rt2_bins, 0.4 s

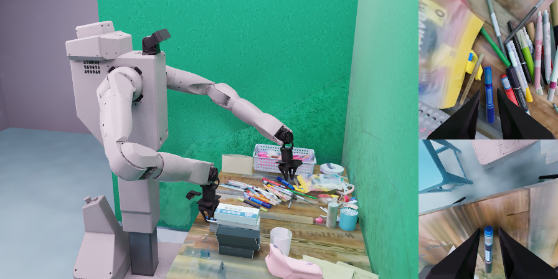R 389 -248 13, 0 -1 -100, 35 94 -1, 36. L 749 123 46, 14 -24 -96, -87 -49 0, 31. Base. Head 0 60. Camera 586 -1674 898, -13 93 -34, 99 14 0

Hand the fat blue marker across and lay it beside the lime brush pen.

0 128 128 128 128 128 128 149 129 137 116 132 127 133 165 128 128 128 128 128
